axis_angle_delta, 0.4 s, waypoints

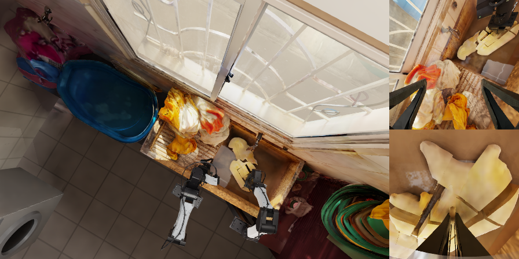R 303 -110 133, 5 1 -100, -100 -5 -5, 9. L 263 209 448, 68 -33 -65, -72 -42 -55, 98. Camera 330 362 1678, 6 3 -100, 49 -87 0

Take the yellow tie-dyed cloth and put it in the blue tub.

right position: 0.4 -0.3 2.1; rotation: -0.41 0.61 0.68 1.1; gripper: 0.0
left position: 0.1 -0.3 -0.3; rotation: 0.12 -0.78 -0.61 1.5
